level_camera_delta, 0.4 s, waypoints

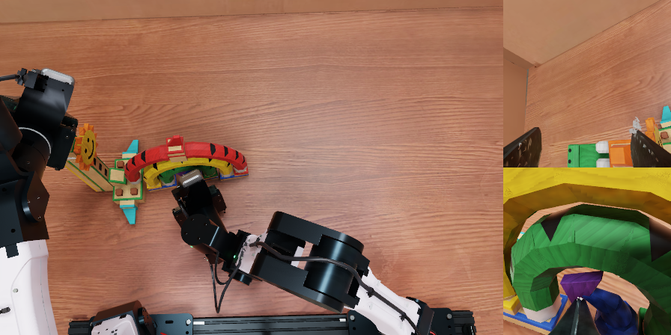R -152 857 280, -45 25 86, 89 0 46, 0. L -316 553 289, -23 57 79, 85 51 -12, 55. Camera 908, -1 94 34, 100 1 0

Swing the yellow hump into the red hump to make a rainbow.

R498498503500500501500 L500500500500500500500
